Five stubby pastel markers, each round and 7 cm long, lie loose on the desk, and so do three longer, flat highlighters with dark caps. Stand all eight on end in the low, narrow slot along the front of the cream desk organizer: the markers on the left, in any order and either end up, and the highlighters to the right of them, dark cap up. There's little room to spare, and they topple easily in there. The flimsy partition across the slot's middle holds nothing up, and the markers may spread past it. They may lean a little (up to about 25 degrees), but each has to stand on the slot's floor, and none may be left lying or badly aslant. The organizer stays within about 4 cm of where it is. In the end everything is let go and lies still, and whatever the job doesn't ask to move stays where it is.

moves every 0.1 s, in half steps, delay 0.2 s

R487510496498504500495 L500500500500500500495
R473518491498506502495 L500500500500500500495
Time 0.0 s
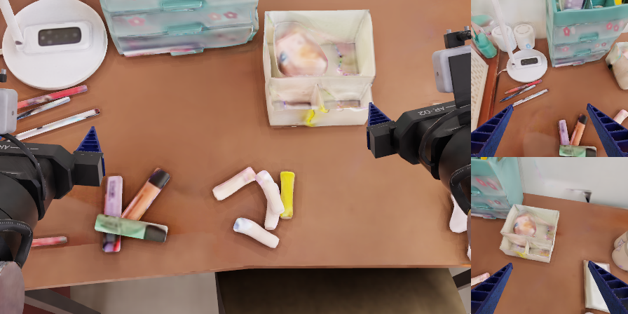C570 R555670334483561577597498523104e573663231 L446668324507558581600500492103e441664216

R448530485495508503490e494502485 L500500500500500500490e460492495
R440540482494512501490e494502485 L500500500500500500490e448488493
R419552476494512499490 L502504498500502502490
R405562472493516503490 L502502500500500500490
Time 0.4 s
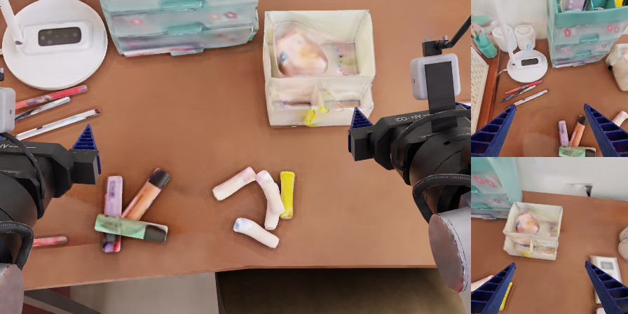C570 R547676332489563577599499515091e569664229 L446668324506558582600500492091e438663216

R394568468491518503490e463500494 L498500500500500500490e474494498
R437540479494510501490e506500515 L500500500500500500490e472492497
R477510494498496498490e523500520 L502502498500500500490e484496497
R459526489498508500490 L500500500500500500490
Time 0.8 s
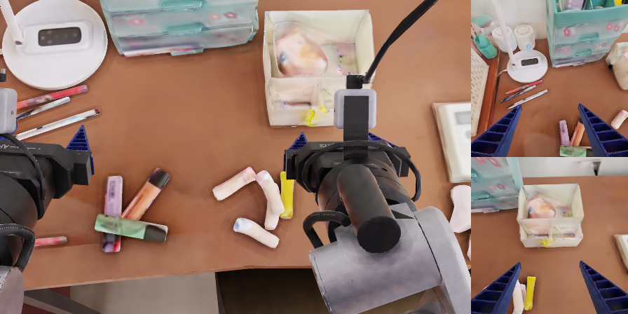C570 R530687326497566575600501504077e562664227 L446668324507557582600500492076e436663216

R457526489498510500490e485500514 L498500500500500500490e492498501
R471512491498498502490e516498525 L500498500500500500490e494498501
R502498502500498498490e526498525 L500498500500500500490e498498502
R457524489498508500490 L502500500500500500490
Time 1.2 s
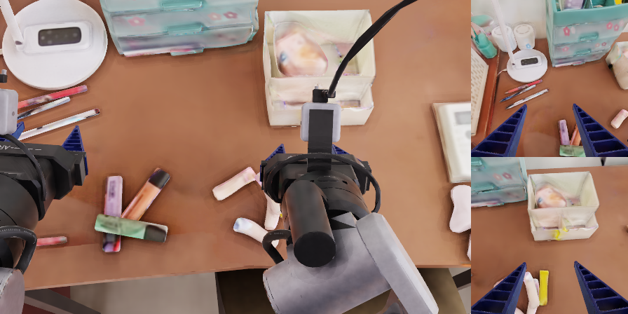C570 R525691325500567574600500500062e561664230 L446668324506558581600500492061e435662215

R455524488498510500493e479498519 L500498500500500500490e498500502
R473512491e510496526 L500498500500500500490e498500502
R501498504e524496526 L500500500500500500490e500500500
R457526489498508502500 L500500500500500500490
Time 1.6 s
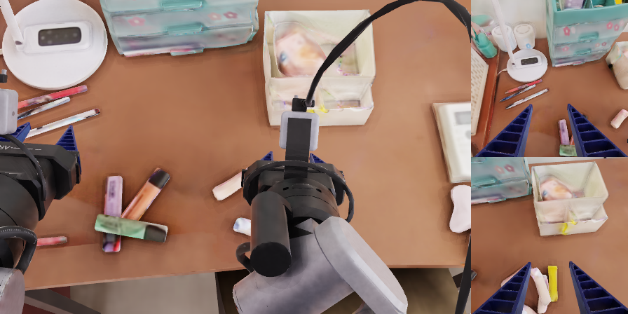C570 R520694323504568573600500495052e561663233 L446668324506558581600500492046e434662215

R459526489498508502500e477496518 L500500500500500500494e500500500
R477512492e505494527 Le500500500
R504498503e518494527 Le500500500
Re514494525 Le500500500
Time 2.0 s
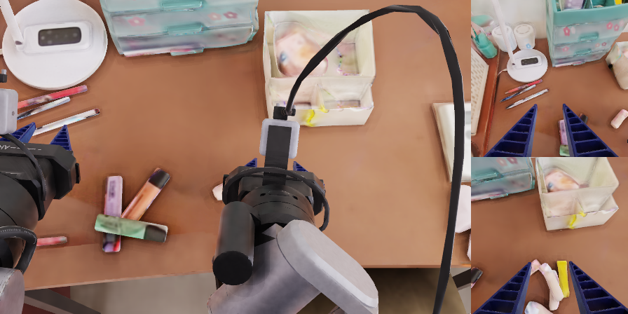C570 R515697322506569572600501491052e560663238 L446668324506558581600500492037e434662215

R461524491498508500500
R461522491498508500500e470492523 Le500500500
R481510493e505492531 Le500500500
R506500503e517492529 Le500500500
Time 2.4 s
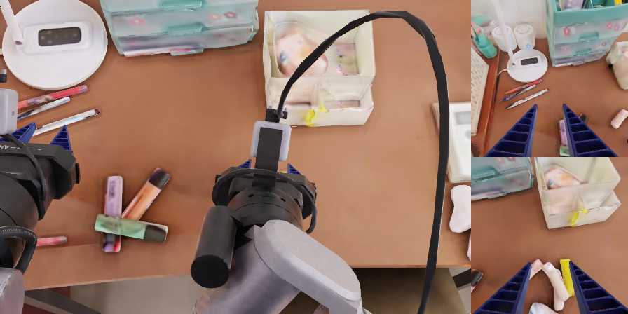C570 R509700320507570571599501488052e560662242 L446668324506558581600500492037e434662215

Re516492527 Le500500500
Re516492527 Le500500500
R465524490500508498500
R465524490498508498500e468488523 Le500500500
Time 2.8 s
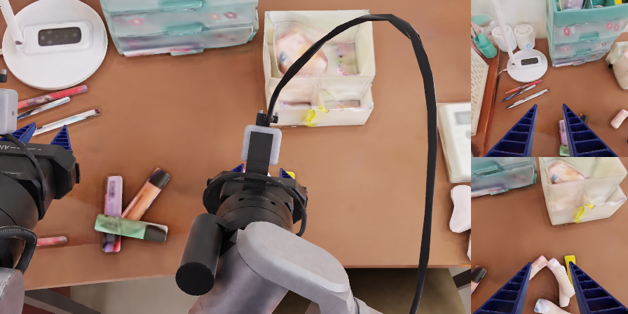C570 R510700321508570571599501488052e560660247 L446668324506558581600500492037e434662215

R483510493e498486534 Le500500500
R507500505e517488533 Le500500500
R504500501e515488529 Le500500500
R483516495500506500500
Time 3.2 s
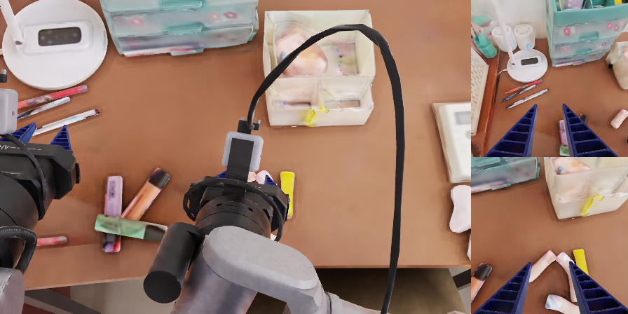C570 R504703319511570570599500485052e556658250 L446668324506558581600500492037e434662215

R481516495500506500500e480488521 Le500500500
R492508497e499486530 Le500500500
R507500505e511486532 Le500500500
R506500503e509486530 Le500500500
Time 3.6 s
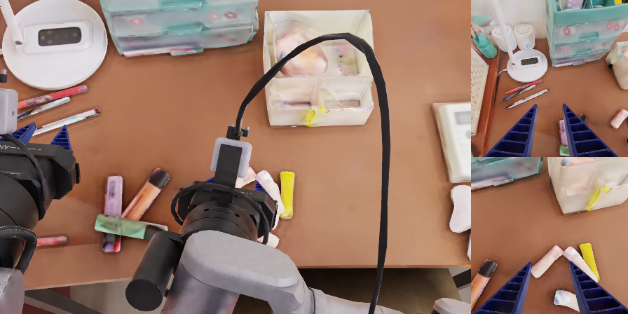C570 R501705318512571570599501483052e554657253 L446668324506558581600500492037e434662215

R483516495500508498500
R485516495500508498500e474486520 Le500500500
R494506497e497484528 Le500500500
R498506502500504498500
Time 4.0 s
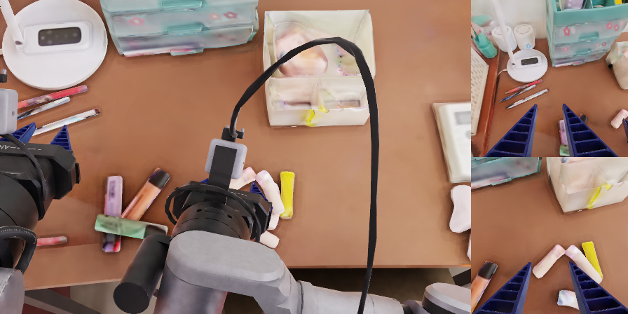C570 R498707317513571569598501480052e552655257 L446668324506558581600500492037e434662215

R494508499e490486521 Le500500500
Re499482528 Le500500500
R498506502500504498500
R498506502
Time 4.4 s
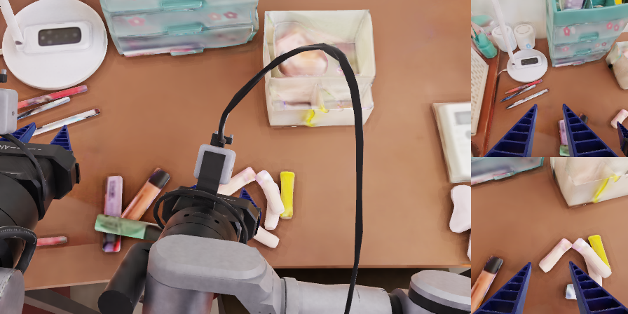C570 R497708317514571569598500479052e550653259 L446668324506558581600500492037e434662215

hold
R508500503
R508500503
R508500503
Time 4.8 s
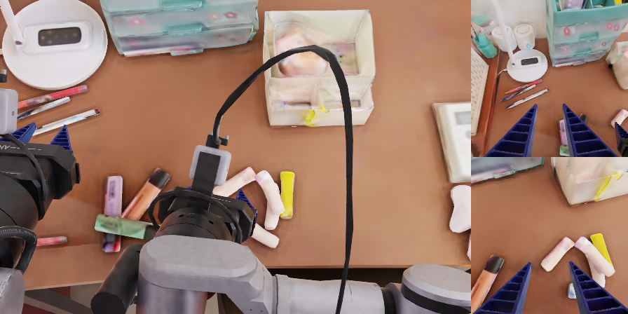C570 R495709316515571569598500479052e548652260 L446668324506558581600500492037e434662215

R506500501
hold
hold
hold
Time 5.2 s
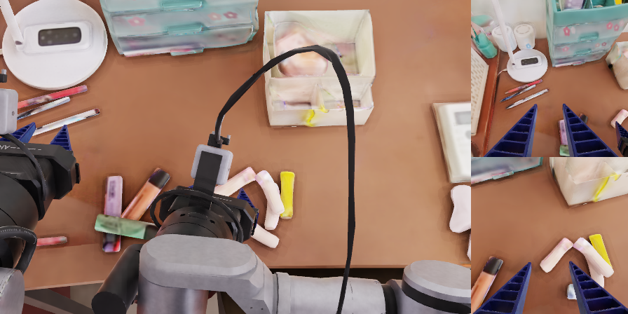C570 R496709317516571569597500478052e548651261 L446668324506558581600500492037e434662215

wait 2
R501518504
R501536506
R503548507
R502530502e496492510 Le500500500
